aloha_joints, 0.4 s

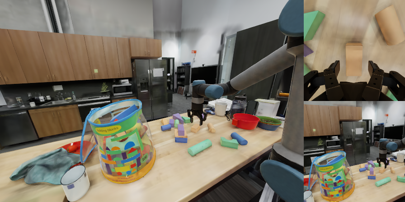R joints -203 -84 121 -126 -90 59, 473 -55 69, 0 0 -100, -99 -13 0, 56. Camera 116 563 431, 80 -53 -27, -57 -82 -7
[-3.543, -1.474, 2.105, -2.200, -1.568, 1.036, 0.66]

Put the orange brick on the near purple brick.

[-3.543, -1.405, 2.153, -2.317, -1.568, 1.032, 0.65]
